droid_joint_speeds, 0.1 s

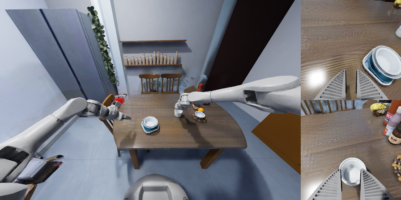R joints 41 -42 -122 -86 134 0 -46, 731 -269 114, 62 -17 -77, -26 -96 0, 45. L joints 30 60 17 -107 -86 64 11, 581 223 140, 50 -38 -78, -35 -91 22, 24. Base. Camera 51 27 689, 83 0 -56, -1 -100 -2

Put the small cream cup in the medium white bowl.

[-0.08, 0.05, 0.00, 0.16, -0.04, 0.00, 0.13, 0.28, 0.00, 0.00, 0.00, 0.00, 0.00, 0.00, 0.00, 0.80, 0.000, 0.000, 0.00]
